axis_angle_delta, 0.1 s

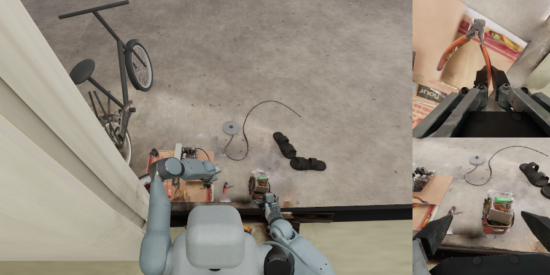R 383 -282 283, 82 9 -57, 12 -99 1, 101. L 499 50 94, 4 7 -100, -89 -46 -7, 7. Camera -102 11 1548, 57 2 -82, 0 -100 -2

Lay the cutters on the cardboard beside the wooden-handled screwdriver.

right position: 0.0 0.0 0.0
left position: -0.1 0.7 -0.1; rotation: 0.12 -0.12 0.99 9.1; gripper: 0.0
